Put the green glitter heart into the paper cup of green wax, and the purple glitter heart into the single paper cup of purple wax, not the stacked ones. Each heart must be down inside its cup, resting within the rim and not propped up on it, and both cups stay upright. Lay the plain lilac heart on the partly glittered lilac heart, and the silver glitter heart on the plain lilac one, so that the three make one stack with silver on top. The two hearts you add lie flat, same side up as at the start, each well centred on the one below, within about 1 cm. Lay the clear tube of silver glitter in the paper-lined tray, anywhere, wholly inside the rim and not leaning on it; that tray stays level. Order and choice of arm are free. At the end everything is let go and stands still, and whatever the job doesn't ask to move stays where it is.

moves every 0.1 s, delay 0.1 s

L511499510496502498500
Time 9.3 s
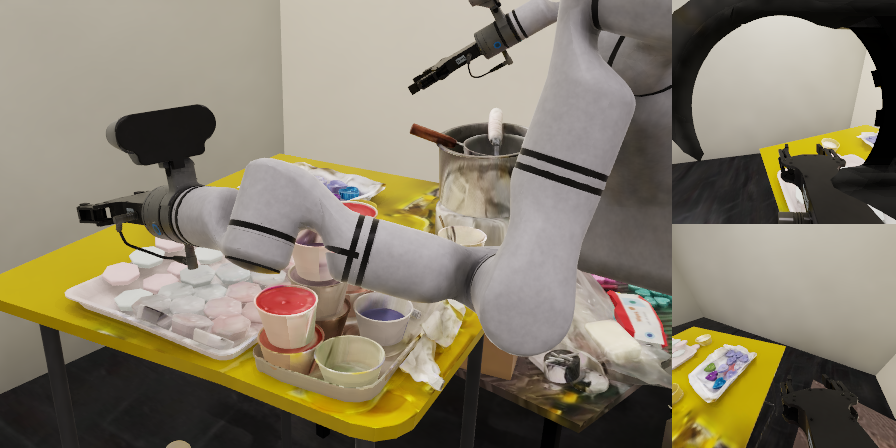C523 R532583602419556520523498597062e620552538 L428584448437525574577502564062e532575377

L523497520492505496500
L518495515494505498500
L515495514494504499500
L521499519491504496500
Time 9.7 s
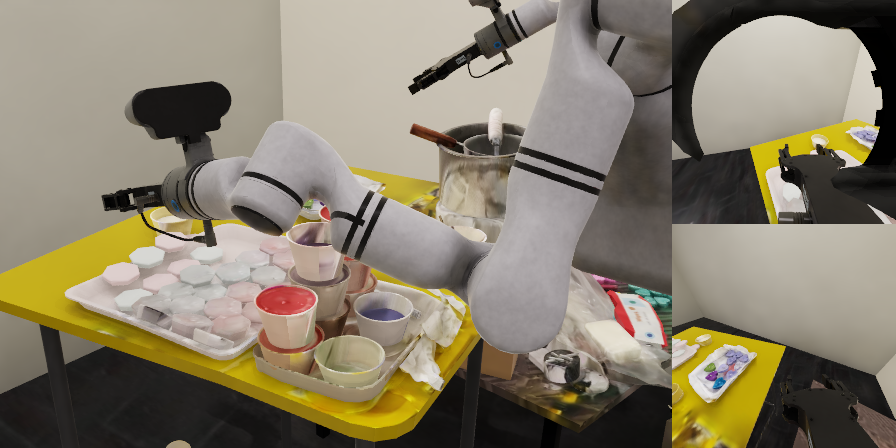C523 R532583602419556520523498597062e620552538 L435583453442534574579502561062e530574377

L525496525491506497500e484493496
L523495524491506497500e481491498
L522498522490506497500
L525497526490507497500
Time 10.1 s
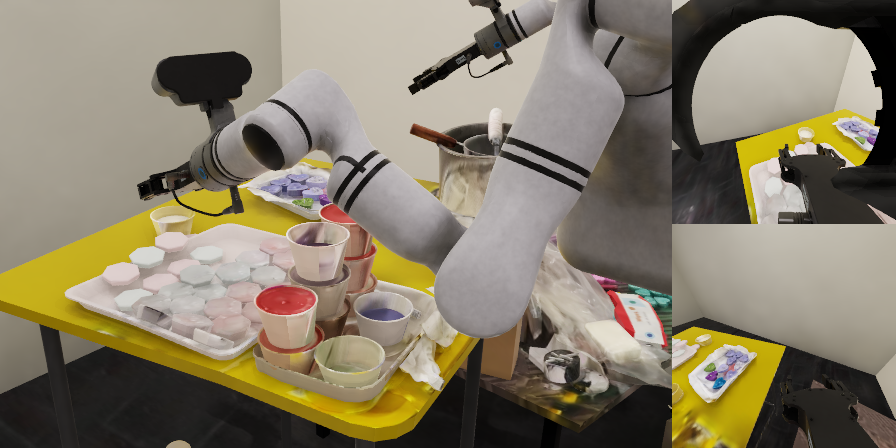C523 R532583602419556520523498597062e620552538 L444584462450547573583502555062e525572377

L516497518494505498500
L514497518494504498500
L519502522492505496500
L526500530491507496500
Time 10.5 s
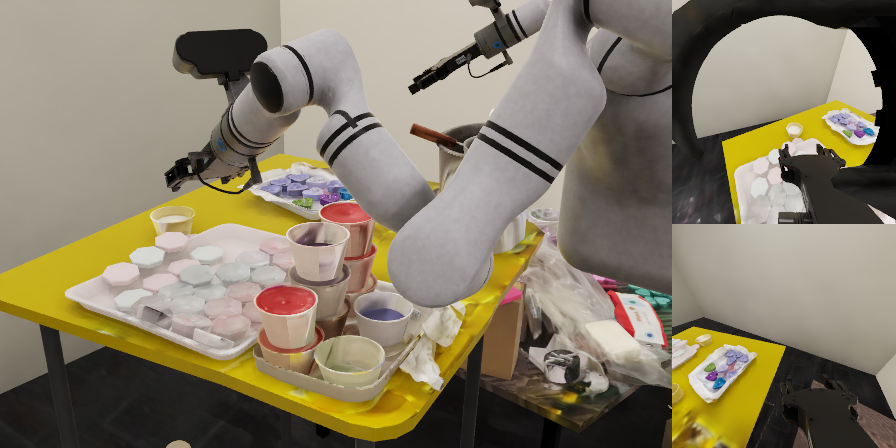C523 R532583602419556520523498597062e620552538 L452584471458557571587503549062e518569382

L514498517495504498500
L514499518494505498500
L518505522491505496500
L524503531491507496500
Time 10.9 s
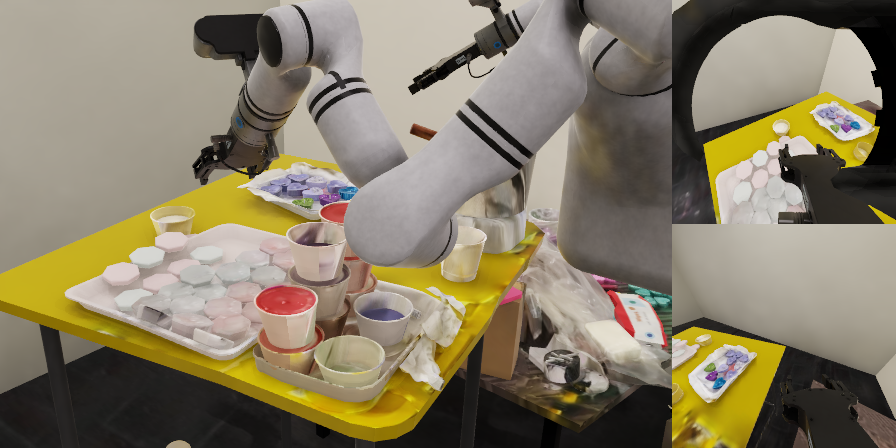C523 R532583602419556520523498597062e620552538 L460585479466566567590502543062e511564389

L513500518495504498500
L513502518494504498500
L517507523492504495500
L523506531491506495500
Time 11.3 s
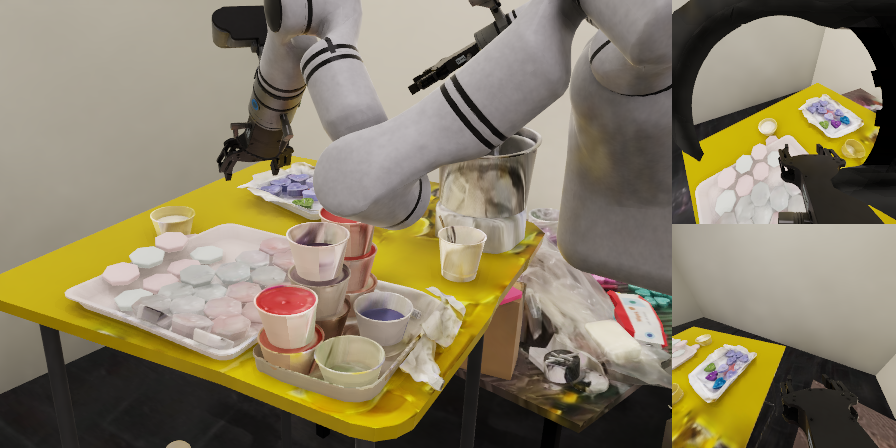C523 R532583602419556520523498597062e620552538 L467587489475575561593501537062e505558400

L515503520495504497500
L514504521497503499500
L515509523498502499500
L519508527498502499500
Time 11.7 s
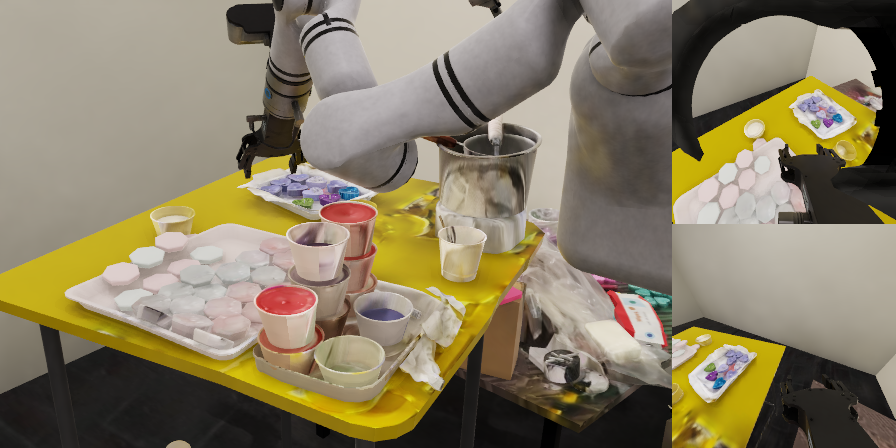C523 R532583602419556520523498597062e620552538 L473590498480580557595500532062e504554409

L514507521498501499500
L509503513
L507503511
L505504511
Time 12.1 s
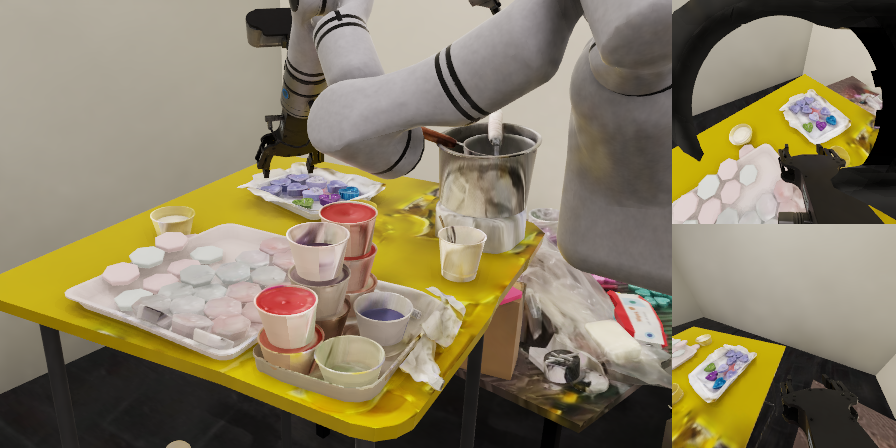C523 R532583602419556520523498597062e620552538 L477592504481581556595500532062e505553414

L507504511e499497503
L505503509e498497501
L503502507
L502502507
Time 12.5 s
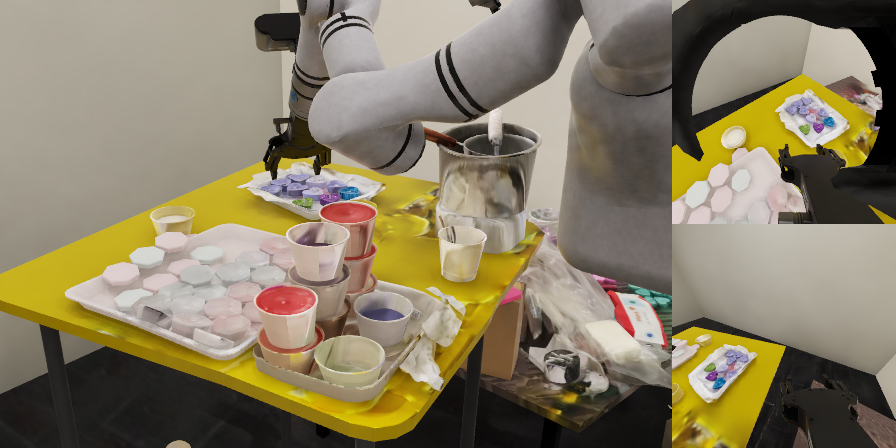C523 R532583602419556520523498597062e620552538 L479594507482581556595500532062e505552416

L503503507
L504502507
L503501505
L502500503e496497498
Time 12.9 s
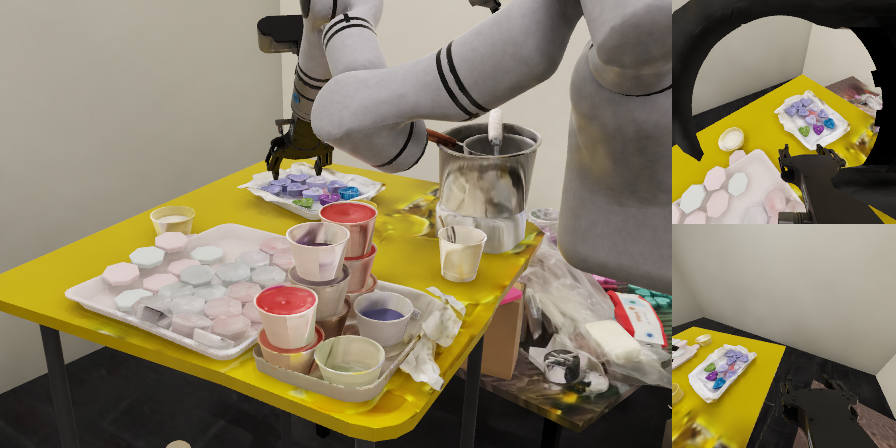C523 R532583602419556520523498597062e620552538 L480595509481581556595500532062e506552417

Le496497497
L498499501
L499499501
hold
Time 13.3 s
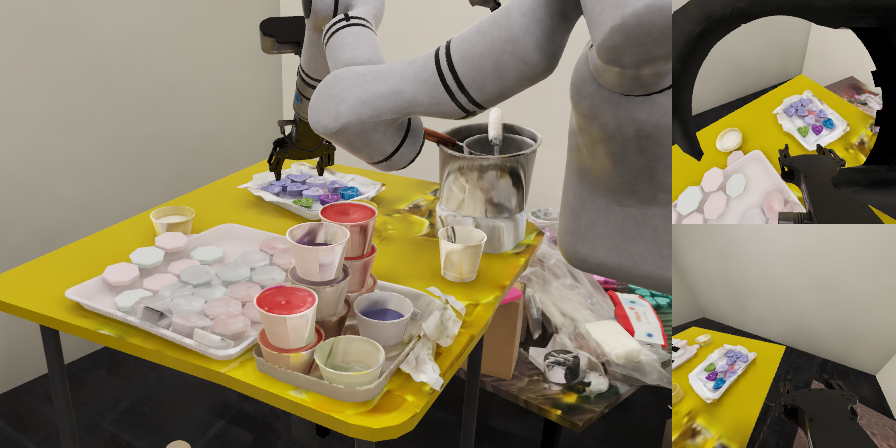C523 R532583602419556520523498597062e620552538 L480595510482581556595500532062e505551417

hold
L501506509501508502474
L502513518501515503474
L501510511501509501483
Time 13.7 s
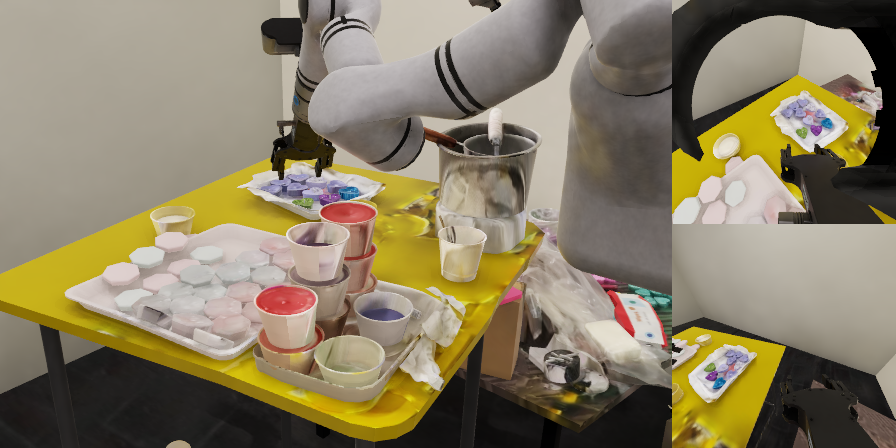C523 R532583602419556520523498597062e620552538 L481598513486580558598503520040e505551417

L500508510501507502500
L501510513501510503500
L501512512500510502500
L502507510500507501500
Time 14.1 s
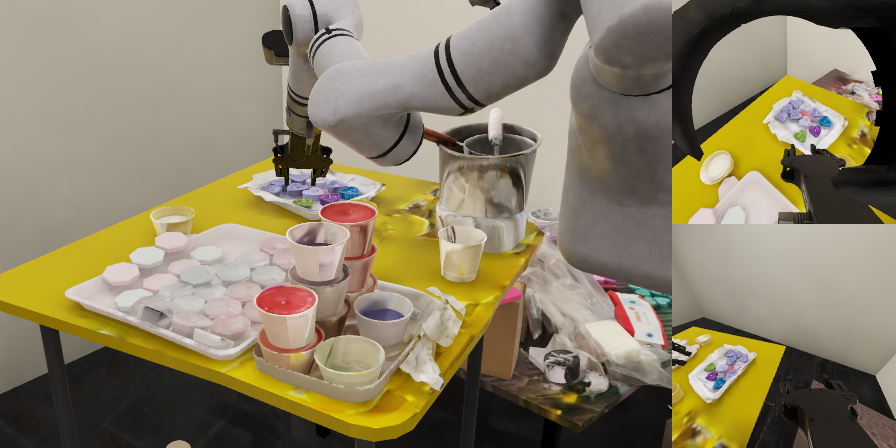C523 R532583602419556520523498597062e620552538 L480601517490579560599506510037e505550418

L502505508500505500500
L502504508500505501500
L501504507501505501500
L502504507501505501500e497494502
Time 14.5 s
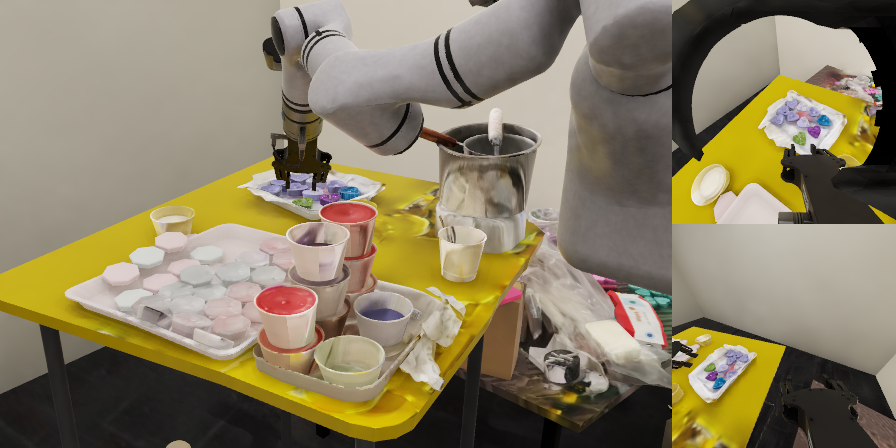C523 R532583602419556520523498597062e620552538 L481604520493579561600508501037e505548421

L502505506500504500500e497493503
L499503506500504501500
L498501505501503501500
L500500503
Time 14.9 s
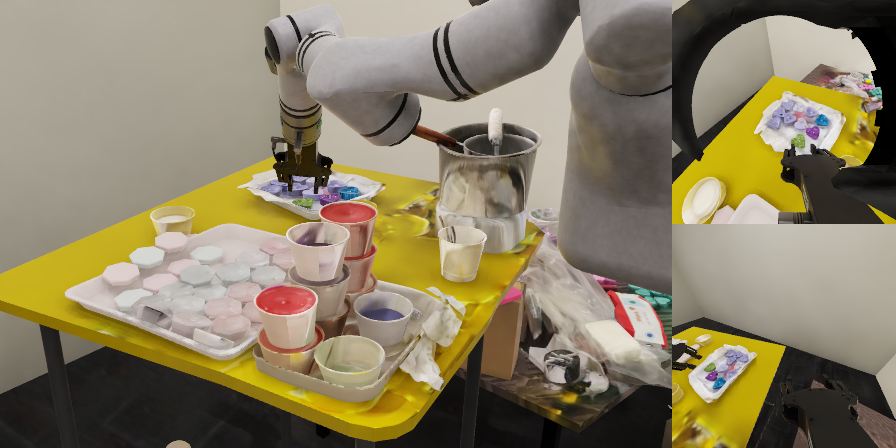C523 R532583602419556520523498597062e620552538 L481606522497579561599509494037e505546422

hold
hold
hold
L501501503
L501503506
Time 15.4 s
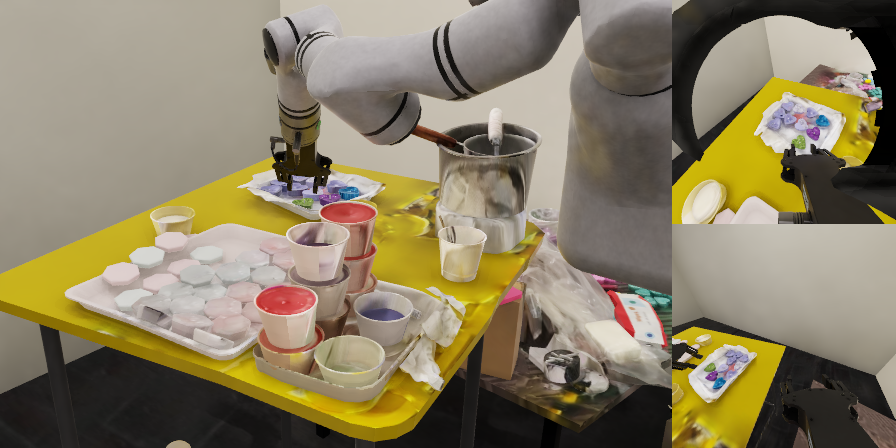C523 R532583602419556520523498597062e620552538 L481606522497579562599509494037e505546423

L501503506
L501503506
L501504507
L502503507
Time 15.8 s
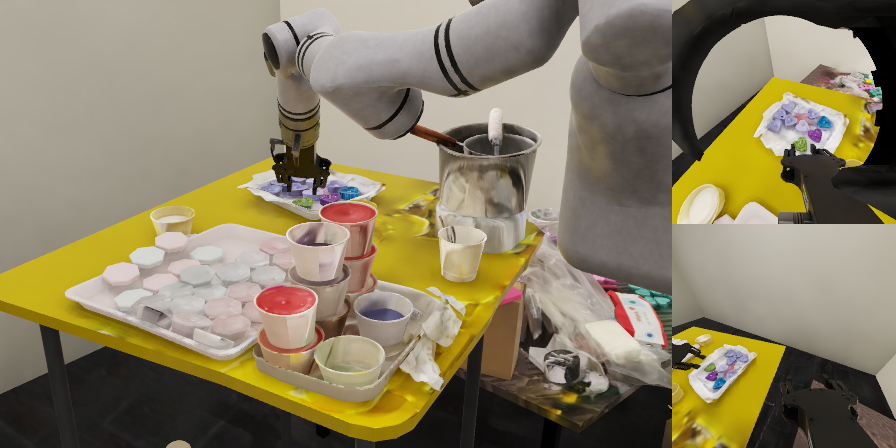C523 R532583602419556520523498597062e620552538 L481607524497579562599509494037e506545424

L502503507
L501503507
L501504506
L502503506
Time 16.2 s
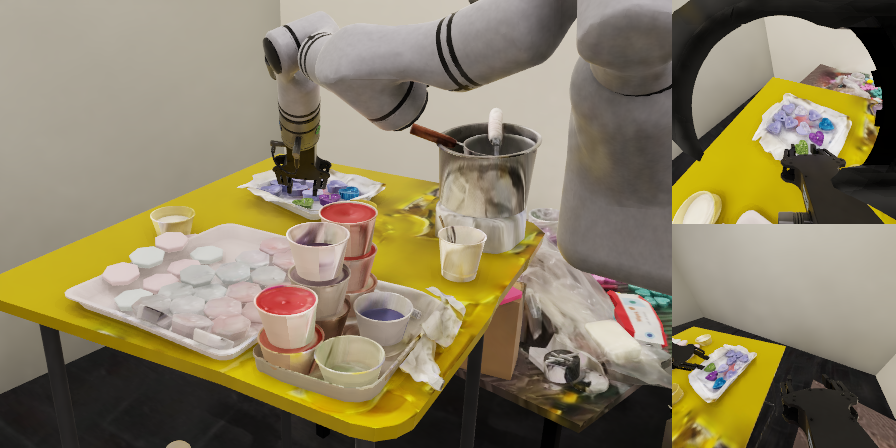C523 R532583602419556520523498597062e620552538 L481609527497579562599509494037e507543428

L502503506
L501503506
L501504506e503490509
L501504506
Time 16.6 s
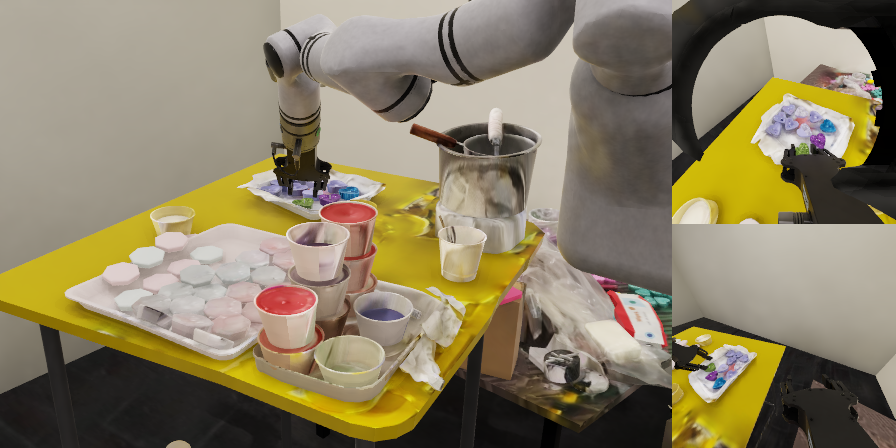C523 R532583602419556520523498597062e620552538 L481610529497579562599509494037e508542430

L499502505
L499504504
L501507503e505494509
L502506501
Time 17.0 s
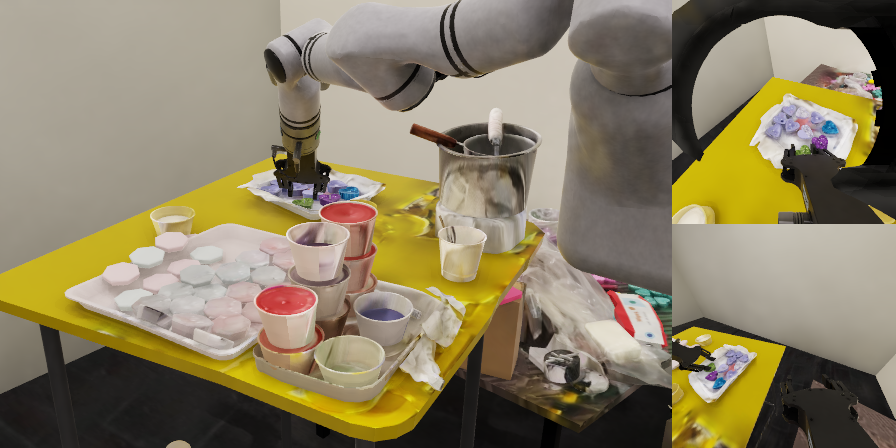C523 R532583602419556520523498597062e620552538 L481612531497578562599509494037e509540432

L500505499
L500506497e501501501
L500506496
L500504497e501500501
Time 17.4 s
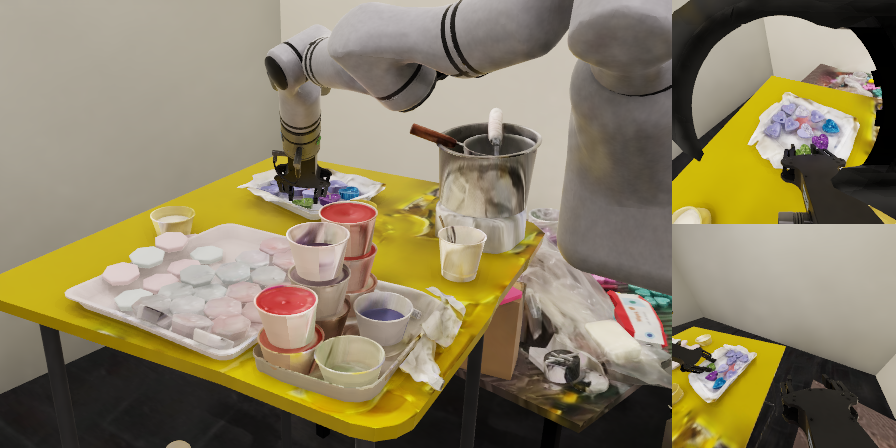C523 R532583602419556520523498597062e620552538 L481614530497578562599509494037e509540433

L500502499e502498503
Le502497503
hold
hold
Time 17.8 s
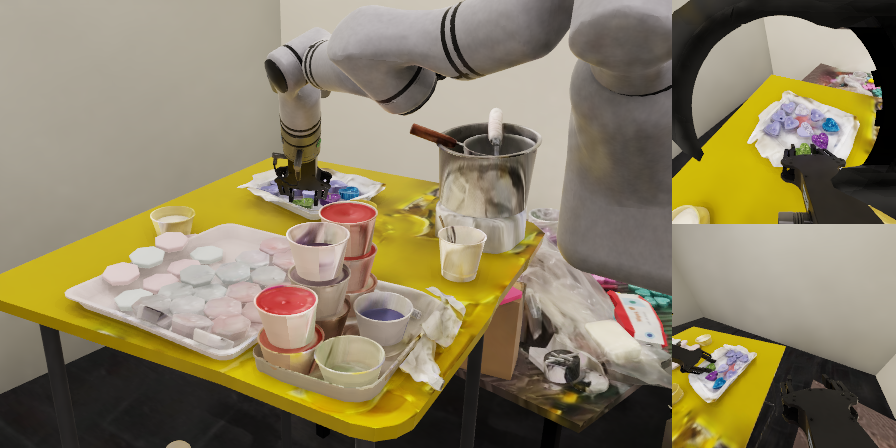C523 R532583602419556520523498597062e620552538 L481614530497578562599509494037e509541432

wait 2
L499501499
L500502499
L500502499499500500463
L500502499499501500463
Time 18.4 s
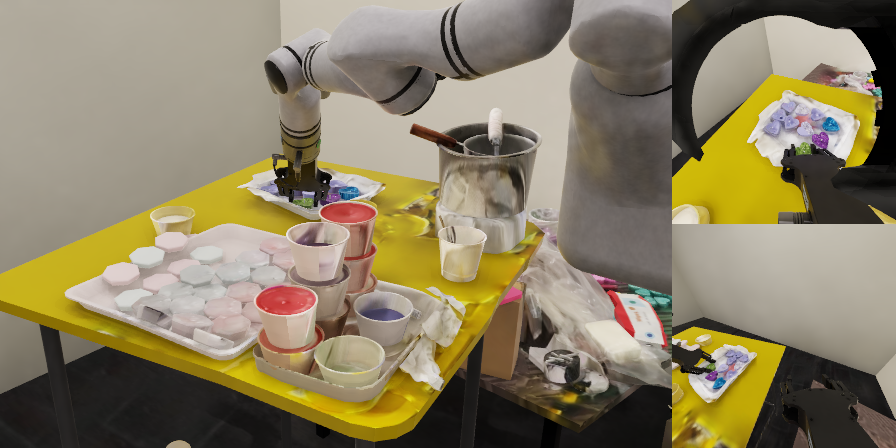C523 R532583602419556520523498597062e620552538 L481615530497579562599509494034e509540432

L500501499499501500467
L500501499500500500467
L501501499500500500467
L500495500
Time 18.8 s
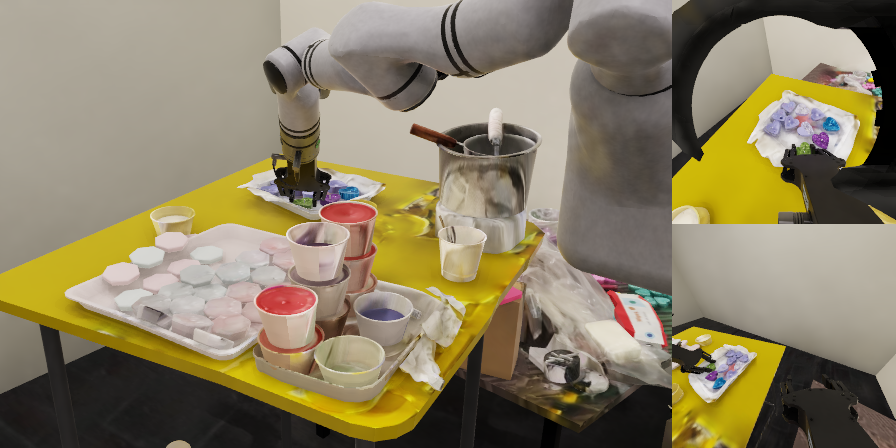C523 R532583602419556520523498597062e620552538 L481615530497579562599509493034e509540433

L500489500
L499475500
L499466499
L497477498
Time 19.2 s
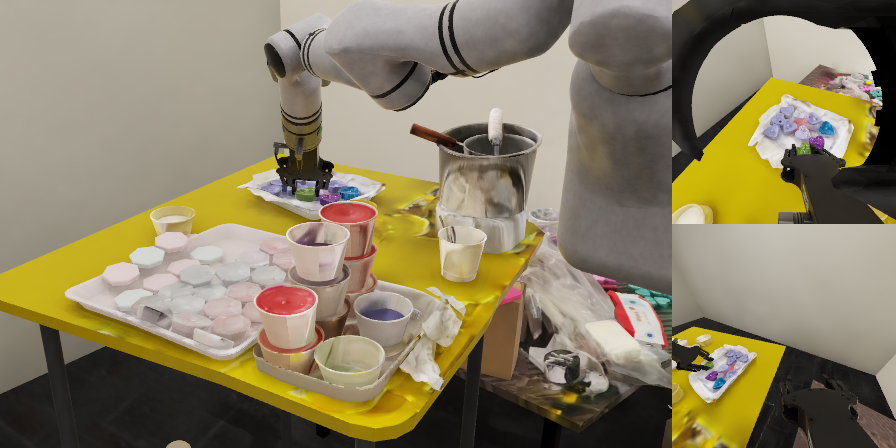C523 R532583602419556520523498597062e620552538 L482606530498579562599508493034e508539431

L496492498
L498502498
L499501499
L499500499
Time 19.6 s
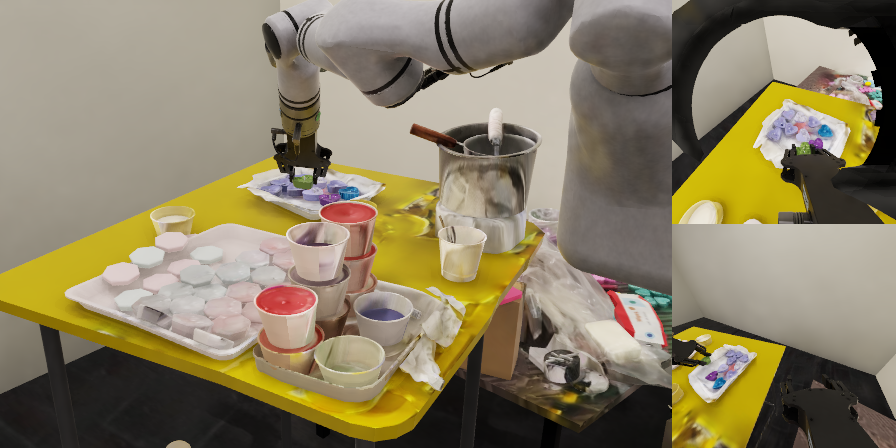C523 R532583602419556520523498597062e620552538 L481605530497579562599508493034e505539429

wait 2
L502490487
L504480473499499500490
L503474458497496499490
L502472450495493498490
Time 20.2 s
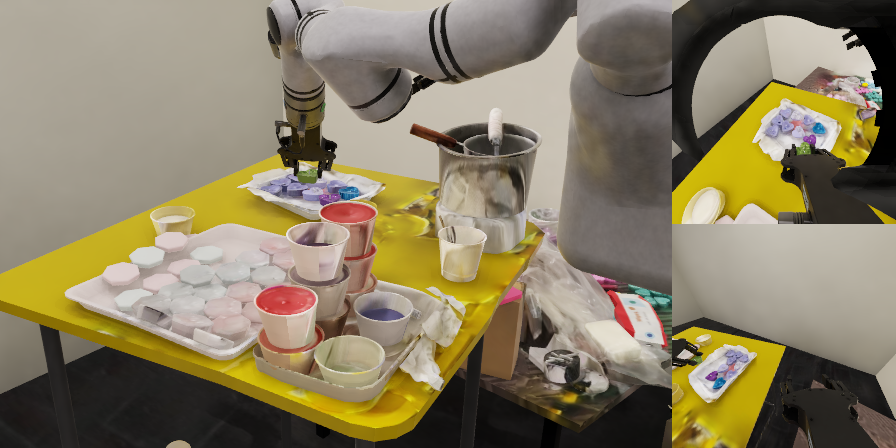C523 R532583602419556520523498597062e620552538 L484599523498579561600506495034e502540423

L501476454495494499490
L500482461496495499490
L501484465497495499490
L501488475498496499490
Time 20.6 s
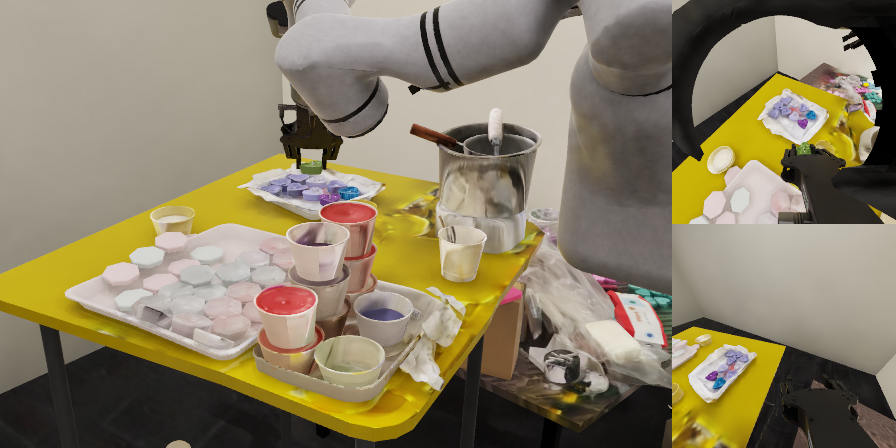C523 R532583602419556520523498597062e620552538 L486589505495583555600503505034e496540411

L501490474497496499490
L503489469496495498490
L503487465496495498490
L501491475498497499490
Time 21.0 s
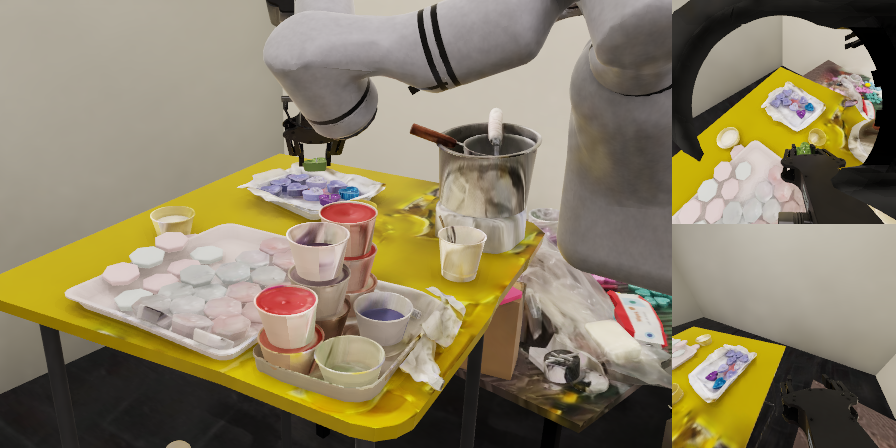C523 R532583602419556520523498597062e620552538 L487585495494586551599500510034e494539406

L500492474498497499490
L503491468497495498490
L502489464496494498490
L501493474497497499490
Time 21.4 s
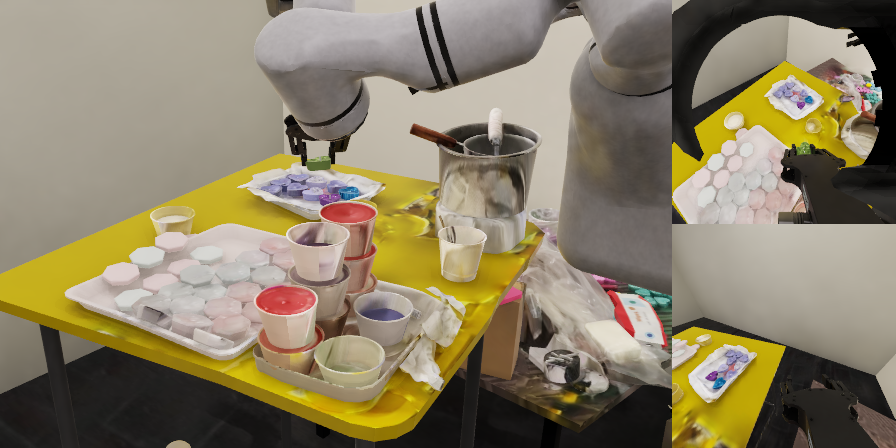C523 R532583602419556520523498597062e620552538 L489581484494587548599498516034e492538400

L501494474497497499490
L503494467497495498490
L503493462496494499490
L501495473497496499490
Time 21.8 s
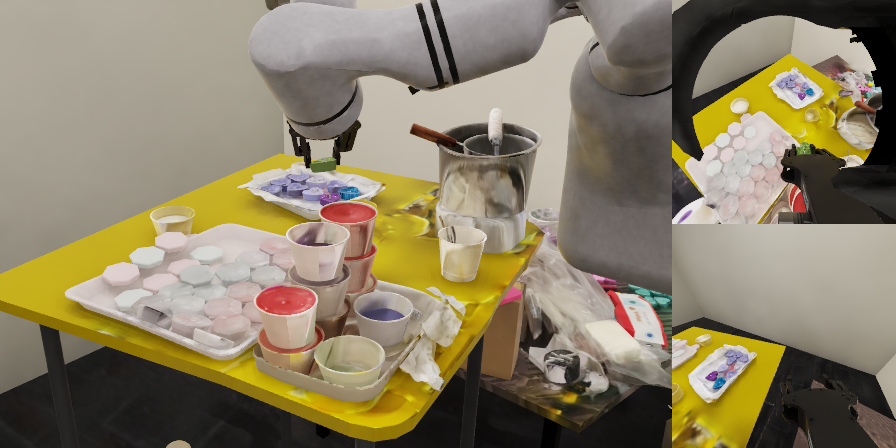C523 R532583602419556520523498597062e620552538 L491578472494589544597496522034e491536394

L501496474498497499490
L502496467497495498490
L503496461496494498490
L501497473497496499490
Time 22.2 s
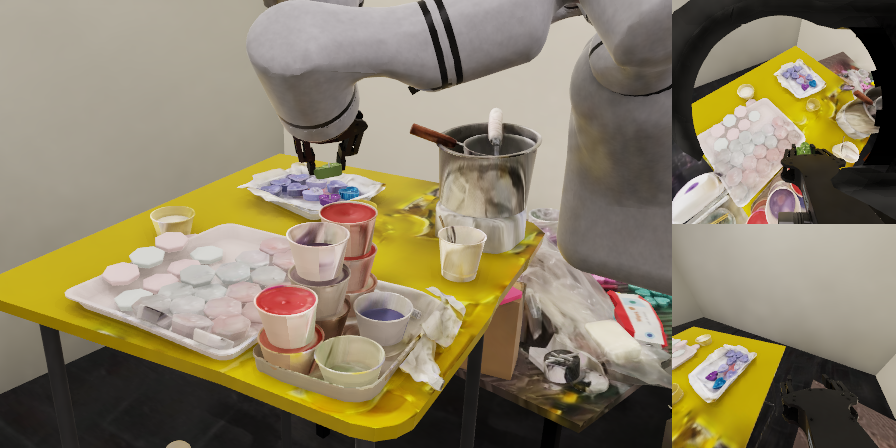C523 R532583602419556520523498597062e620552538 L492576458494591540595494530034e491534386

L501499473497497499490e499486474
L503499467497495498490e501483467
L501498460496494499490
L500499471497496499490
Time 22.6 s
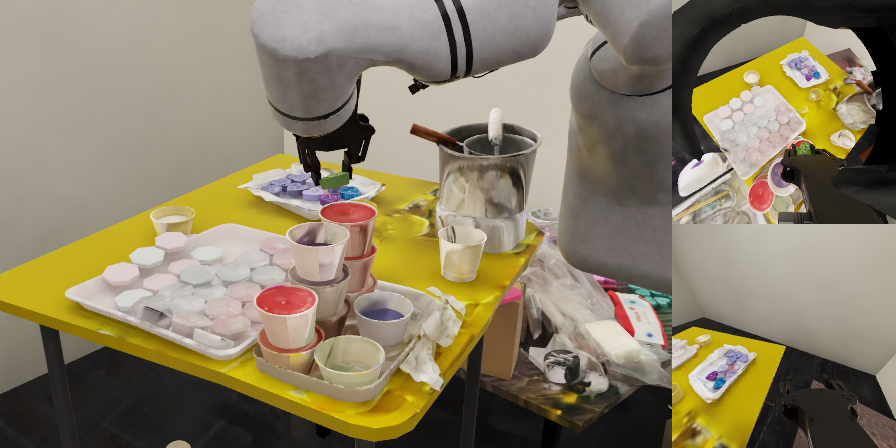C523 R532583602419556520523498597062e620552538 L494575446494593536593492535034e492530376

L501502471497496499490
L503502467497495498490e509488467
L504504460495494498490e512485462
L500502471497495499490
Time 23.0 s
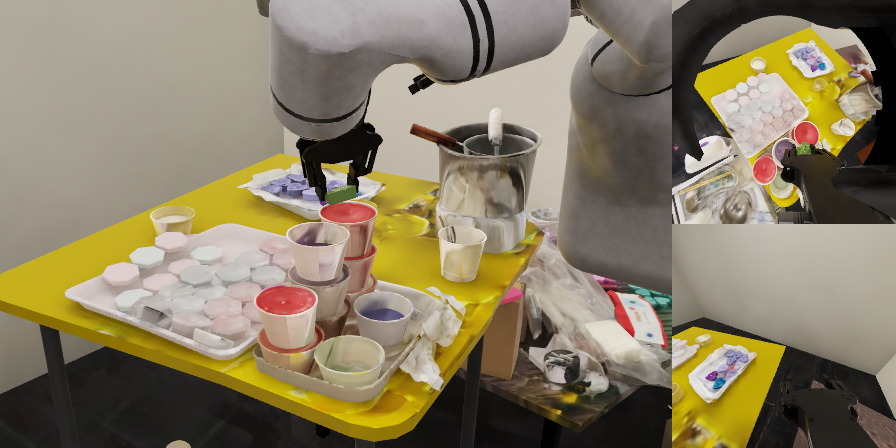C523 R532583602419556520523498597062e620552538 L496576436495594533591491540034e494528367

L501504472498497500490
L503507468498498499490
L504510461497497499490e525500463
L503508472498497499490e521496471
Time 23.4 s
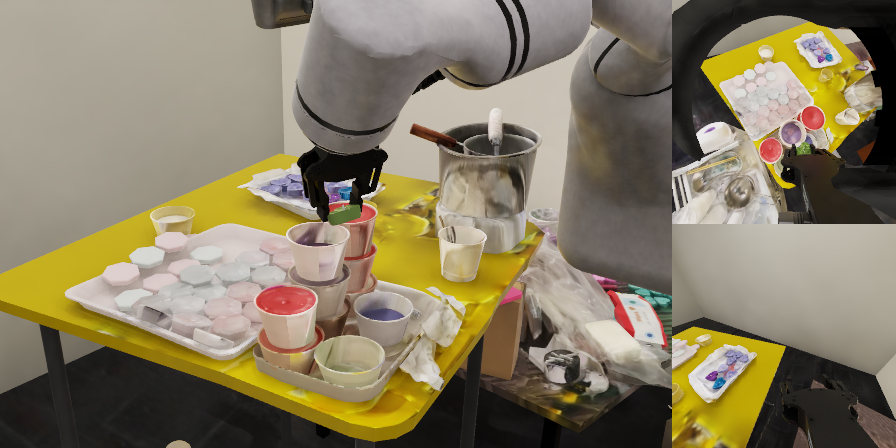C523 R532583602419556520523498597062e620552538 L497578422494595530590492543034e501528355

L503512474
L503515474
L504517473
L503514478
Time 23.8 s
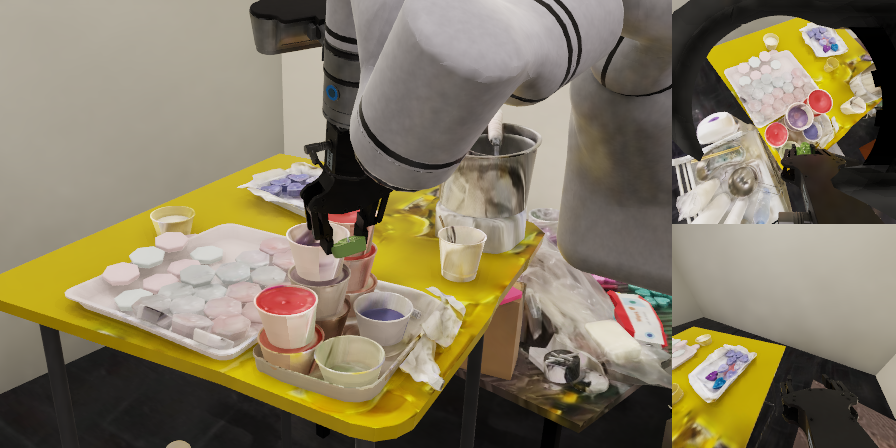C523 R532583602419556520523498597062e620552538 L498583412494596529589492544034e510530345

L503510485
L502509489e516502489
L501509491e514502490
L501509492
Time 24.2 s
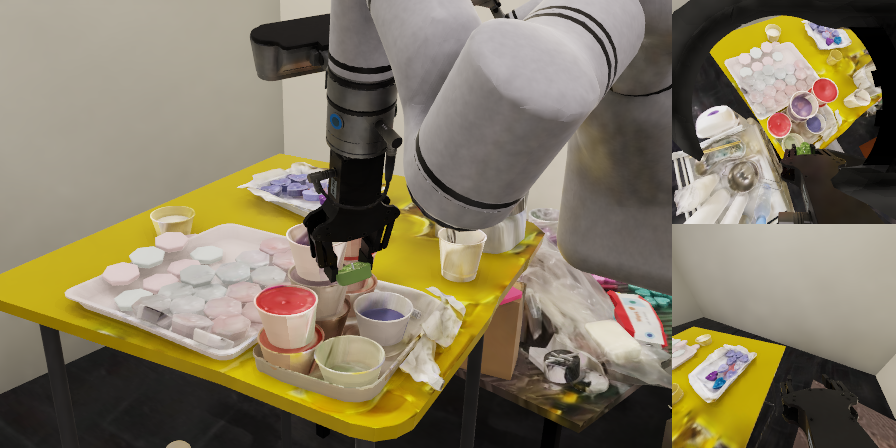C523 R532583602419556520523498597062e620552538 L498586407494596529589492545034e517533341

L501507494
L501506495
L500506495
L500506495
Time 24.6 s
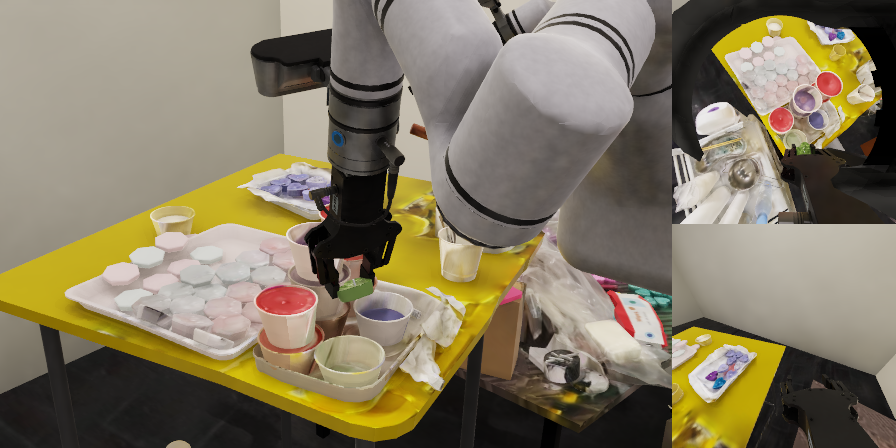C523 R532583602419556520523498597062e620552538 L499589405495596528589492545034e520535339

L500505496
L500503498
hold
hold
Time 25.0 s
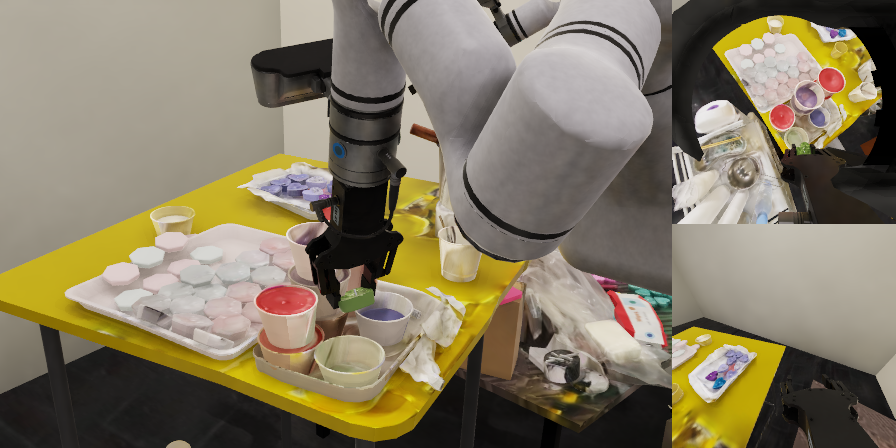C523 R532583602419556520523498597062e620552538 L499590404495596529589491545034e522537339

hold
L499511503
L498522507
L500528510
L499528511
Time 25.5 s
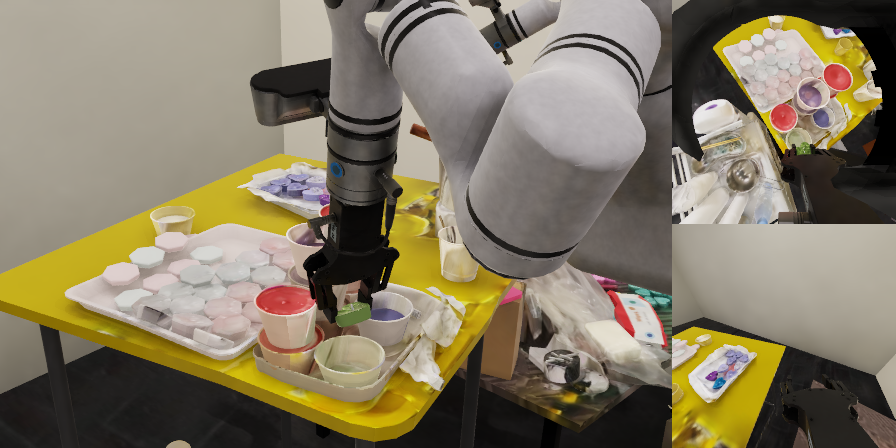C523 R532583602419556520523498597062e620552538 L498598406494596528589492545034e523541340

L499523509
L500518506
L500516504
L501516503
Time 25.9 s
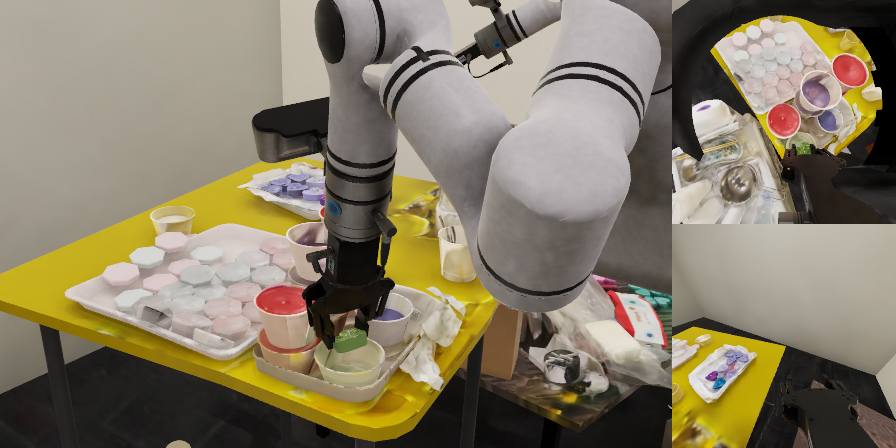C523 R532583602419556520523498597062e620552538 L498605408494596528589492545034e525546342

L501511502
L501507500
L500503500500500500514
hold
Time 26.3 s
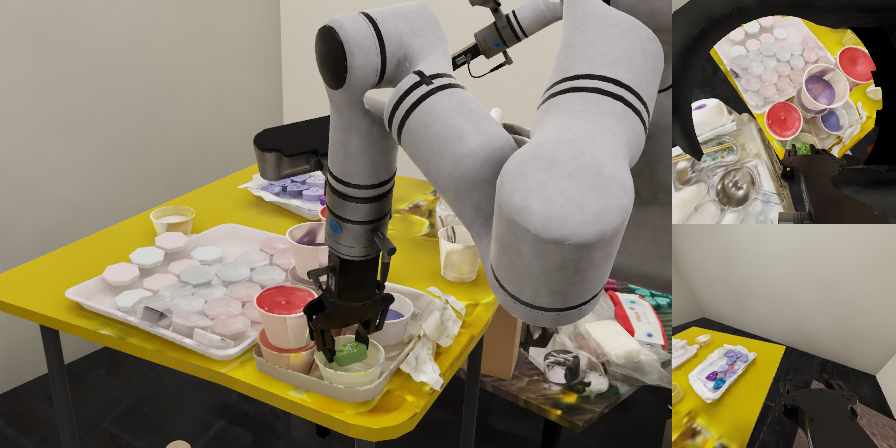C523 R532583602419556520523498597062e620552538 L498609409494596529589492545034e527549343

hold
L500501500500500499493
L500501500500500499491
L500500500500500500493
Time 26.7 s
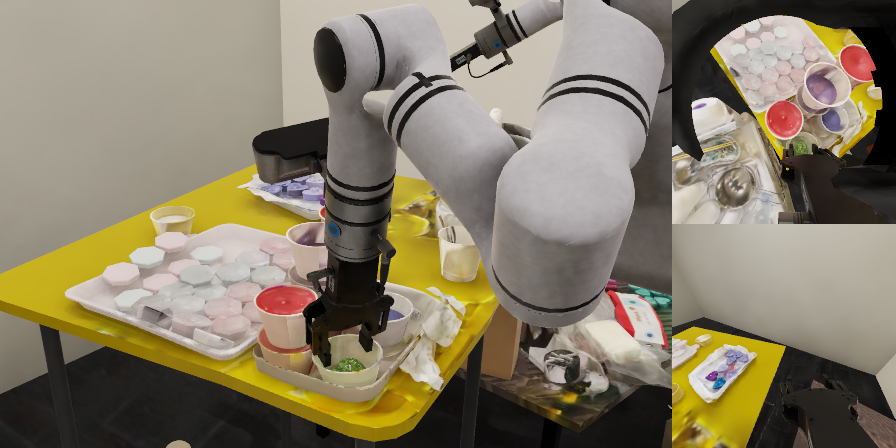C523 R532583602419556520523498597062e620552538 L498609408494596528589492545041e527549343

hold
hold
hold
hold
